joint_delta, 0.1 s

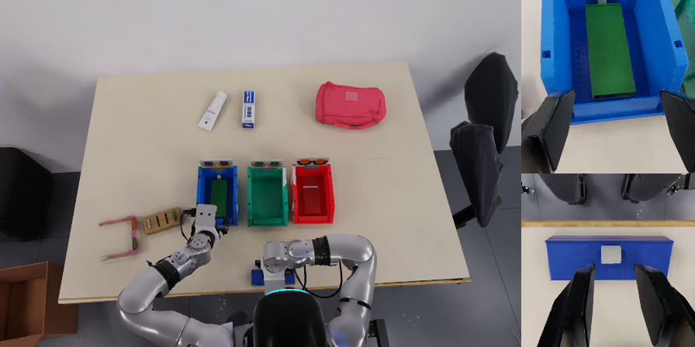R joints -89 -35 76 -23 0 3 89, 157 6 73, -20 -1 -98, -4 100 0, 29. L joints 101 129 92 -21 -112 8 35, 318 171 88, 74 -9 -67, -10 -99 3, 62. Camera 33 38 1035, 41 0 -91, 0 -100 0

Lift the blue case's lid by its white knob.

R500495534494481502467499 L500500500500500500500501
